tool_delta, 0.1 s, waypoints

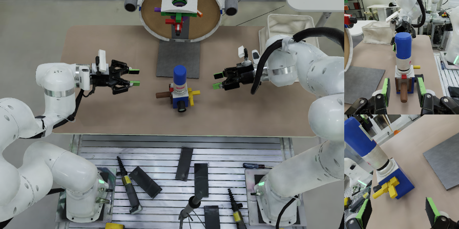R 160 1045 635, -95 32 0, 16 50 85, 87. L -146 937 589, 96 24 12, 12 0 -99, 47. Camera 1165, -1 91 42, 100 1 0

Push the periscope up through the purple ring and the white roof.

R462511513503500487501 L473501517500489500499
